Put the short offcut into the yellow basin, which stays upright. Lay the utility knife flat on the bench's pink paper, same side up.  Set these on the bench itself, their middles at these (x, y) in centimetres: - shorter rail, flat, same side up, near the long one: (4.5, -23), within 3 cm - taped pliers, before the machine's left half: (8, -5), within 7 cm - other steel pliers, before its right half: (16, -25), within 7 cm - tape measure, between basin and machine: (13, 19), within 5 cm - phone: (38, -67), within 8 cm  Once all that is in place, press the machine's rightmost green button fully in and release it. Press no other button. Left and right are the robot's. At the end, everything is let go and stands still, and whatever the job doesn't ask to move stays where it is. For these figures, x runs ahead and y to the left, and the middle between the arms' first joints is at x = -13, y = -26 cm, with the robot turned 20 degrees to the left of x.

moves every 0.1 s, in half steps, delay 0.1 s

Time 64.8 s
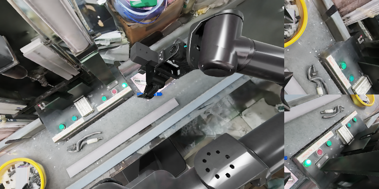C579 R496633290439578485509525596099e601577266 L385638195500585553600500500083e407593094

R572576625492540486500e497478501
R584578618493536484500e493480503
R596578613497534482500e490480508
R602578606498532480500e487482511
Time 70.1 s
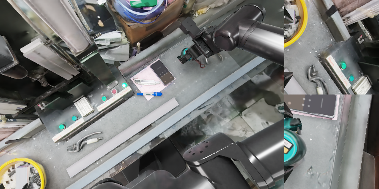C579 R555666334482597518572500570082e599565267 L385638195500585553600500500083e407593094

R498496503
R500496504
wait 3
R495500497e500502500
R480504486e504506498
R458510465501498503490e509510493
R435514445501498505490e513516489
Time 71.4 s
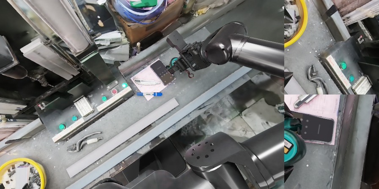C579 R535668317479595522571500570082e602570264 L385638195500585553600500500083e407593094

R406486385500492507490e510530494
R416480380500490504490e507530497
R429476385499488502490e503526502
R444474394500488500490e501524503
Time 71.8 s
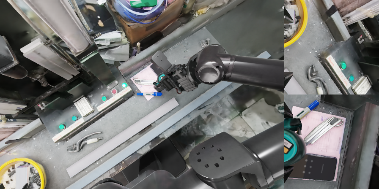C579 R520664294476595521567500574082e604575263 L385638195500585553600500500083e407593094

R460478411500490500490e501520503
R472482430500492500490e499514502
R483488457500494500490e498510503
R492496479e499506502
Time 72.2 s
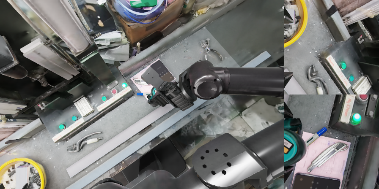C579 R514660281476595521564499577082e604578263 L385638195500585553600500500083e407593094

R495500492
R497502493
R499502495
R499502495
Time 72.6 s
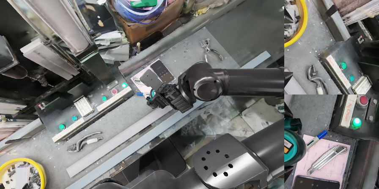C579 R514660281476595521563499577082e604578263 L385638195500585553600500500083e407593094

R499500495
R499500495
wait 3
R494502499e498504503
R480506495498498503490e493518512
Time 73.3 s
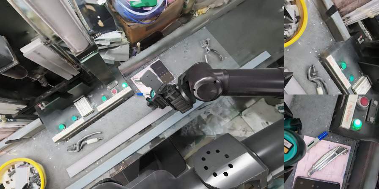C579 R513660280475595521563499578082e603580265 L385638195500585553600500500083e407593094

R460514485493494508490e484534523
R439518482489492510490e471550536
R420520473489488510490e455560548
R408522463489484510490e438566556
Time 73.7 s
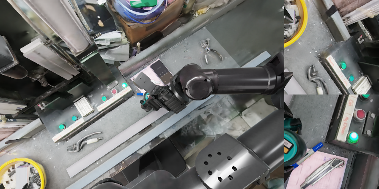C579 R500664274468594511557509582082e595590272 L385638195500585553600500500083e407593094

R399524451488478509490e422566560
R397524443490474506490e405560562
R396522436493470503490e390550560
R402522430498468499490e378536555
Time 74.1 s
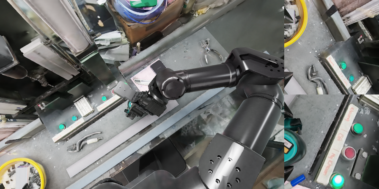C579 R482669264464593500542516589082e579599282 L385638195500585553600500500083e407593094

R413522432502466497490e371522549
R423522433506466494490e370508539
R437522441511466493490e373498529
R452522448514468492490e381490520
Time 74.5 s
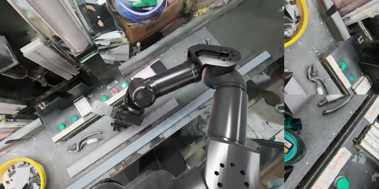C579 R466673250468595495520512597082e555603290 L385638195500585553600500500083e407593094

R463520461517472491490e396484510
R473518475516478493490e414482504
R481514482513484494490e436484501
R490510494508490495490e463490499
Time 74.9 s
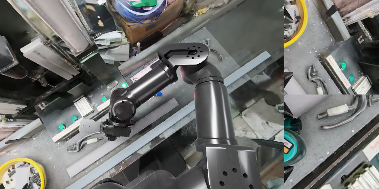C579 R461677243474597500504501600082e538601292 L385638195500585553600500500083e407593094

R494504499e486496501
hold
hold
hold
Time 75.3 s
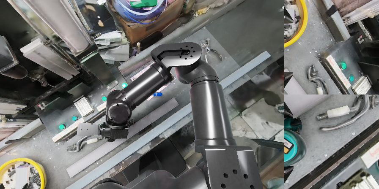C579 R460677243475597501502500600082e534600292 L385638195500585553600500500083e407593094

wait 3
R491506504
R483514506
R478518510
R479520508
R484516507
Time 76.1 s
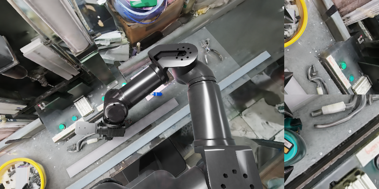C579 R456680245474597501502500600082e531601292 L385638195500585553600500500083e407593094

R493522500
R498528499
R502534497
R501522498
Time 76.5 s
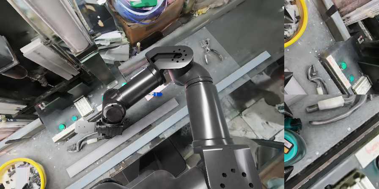C579 R455685246474597501502499600082e530603291 L385638195500585553600500500083e407593094

R502514497
R501508498
R501506498500500500514
R501504498500500500514
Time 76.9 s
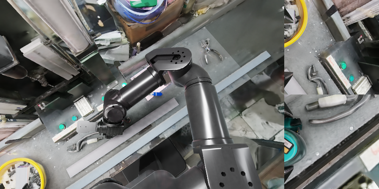C579 R455687245475597501502500600083e530604291 L385638195500585553600500500083e407593094

R501502498499502502512
hold
hold
hold
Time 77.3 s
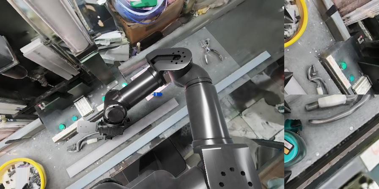C579 R455687245474597501503500600095e530604291 L385638195500585553600500500083e407593094

hold
R500482500
R500464500
R507434509
R516416516
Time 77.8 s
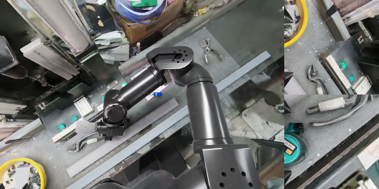C579 R457678245475597500503501600095e534599292 L385638195500585553600500500083e407593094

R537418536
R556430550
R569438555
R570438554
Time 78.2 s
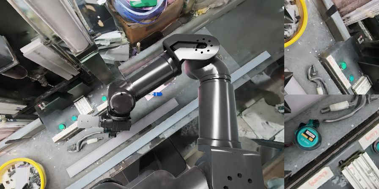C579 R469665254475597500503501600095e548590293 L385638195500585553600500500083e407593094

R570440554
R569438555
R571438557
R571438557
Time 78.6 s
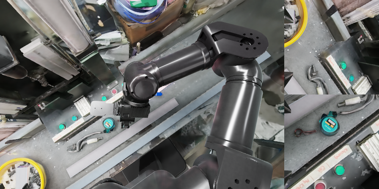C579 R482655263475597500502501600095e564584291 L385638195500585553600500500083e407593094

R562446549
R552452542
R527472525
R506488513
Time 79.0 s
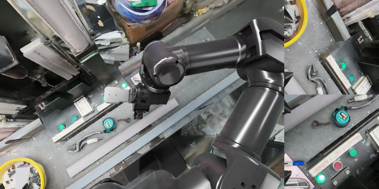C579 R492646270474597500503500600095e576580287 L385638195500585553600500500083e407593094

hold
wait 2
L512498512501504498500e491500507
L544494540505514499500e473504519
L584488569508526498500e452506537
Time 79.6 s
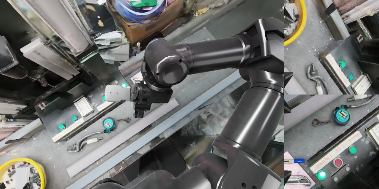C579 R492646270474597500503500600095e577580286 L391638200504583555600499494083e402593097

L620482579511536497500e436504553
L636478569508540498500e433496562
L636480549504538500500e433484565
L620486525500534504500e442476561
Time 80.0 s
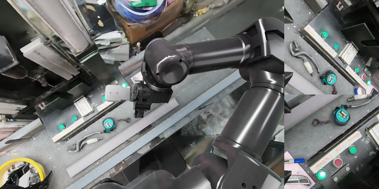C579 R492646271474597501503500600095e577580286 L415634212518581556596498471083e393592106

L592494506497526505500e459478550
L554496500498516503500e478484529
L520498498501506503500e493494508
hold
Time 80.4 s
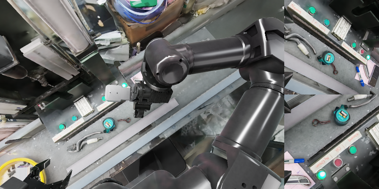C579 R492646271474597501503500600095e577580286 L427633212523582552591500460083e386589114

hold
hold
hold
L502498504e499498502
L511496509500502496500e491490511
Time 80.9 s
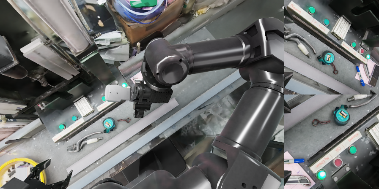C579 R492646271474597501503500600095e577580286 L428633213523582553592500460083e385588115

L524496519500506493500e483480525
L533496527498506492500e474470540
L543496533496506488500e468460553
L550496537495506485500e467454567
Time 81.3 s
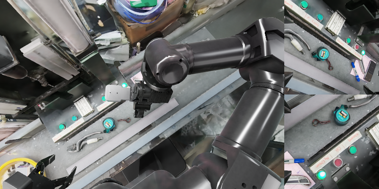C579 R492646271474597501503500600095e577580286 L434632218530580552590495457083e382583122

L556500543492504486500e467450578
L559506545490502485500e470446594
L560516548488498486500e476446602
L557526548484494488500e483448614
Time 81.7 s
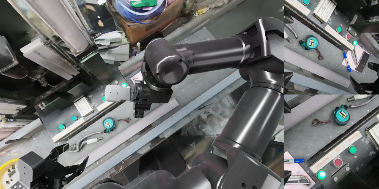C579 R492646271474597501503500600095e577580286 L446632228539579548589483457083e376573139

L556536547480490490500e493450624
L549548546478486494500e503454628
L542562544477484500500e515460630
L533572538476482504500e524468631
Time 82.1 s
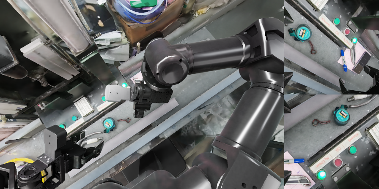C579 R492646271474597501503500600095e577580286 L456640238538583540591473469083e377564164

L524580533478480510500e536476627
L514586527479478515500e545482620
L506588522480478518500e552488612
L497584517483480520500e555494603
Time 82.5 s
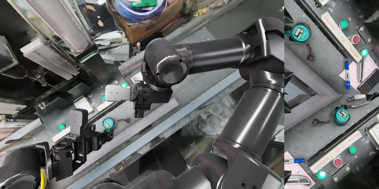C579 R492646271474597501503500600095e577580286 L460656245524591533597479488083e384559187

L490578513487482522500e556500589
L487570506488484523500e554502577
L485558505492486521500e550504565
L486546503494490518500e543504549
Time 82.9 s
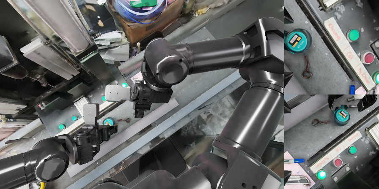C579 R492646271474597501503500600095e577580286 L457669247506596528600493501083e394559203

L487534502495494513500e531504535
L493520500498496508500e518504520
L496508500e507502509
L498504499
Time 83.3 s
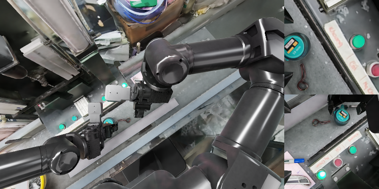C579 R492646271474597501503500600095e577580286 L456673248499596527600500505083e399560209

hold
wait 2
L498512503499504502500
L499524509499506502500
L500548507e489556510
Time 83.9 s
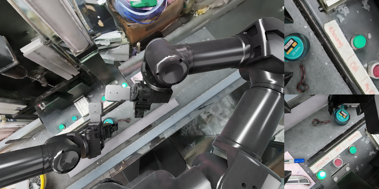C579 R492646271474597501503500600095e577580286 L456676249499597526600500503083e399562210

L500568500e482578510
L502556492
L500528496
L501510503e485528491
